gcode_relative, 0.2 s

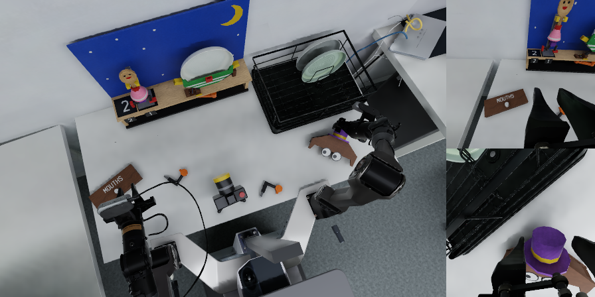R 222 -482 73, 35 -1 -94, -59 -78 -21, 75. L 215 307 266, 89 5 -45, 5 -100 -1, 31. Camera 23 72 1080, 26 -8 -96, -32 -95 0

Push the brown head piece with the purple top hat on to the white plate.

T1 G91 G1 X1.5 Y-0.6 Z-4.3 A0.0 B0.0 C0.0 S75.5
T2 G91 G1 X0.0 Y0.0 Z0.0 A0.0 B0.0 C0.0 S31.5
